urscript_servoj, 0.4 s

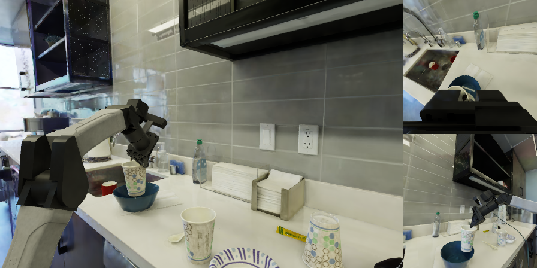R joints 36 120 136 -53 -2 20, 421 338 183, 62 51 -60, 41 -86 -30, 3. Camera 64 -376 370, 66 74 -10, 75 -66 -1
servoj([0.6368, 2.0886, 2.3711, -0.9267, -0.0376, 0.3518])
rq_move(243)

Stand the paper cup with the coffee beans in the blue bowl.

servoj([0.6649, 2.1165, 2.4184, -0.8625, -0.0446, 0.3716])
rq_move(252)
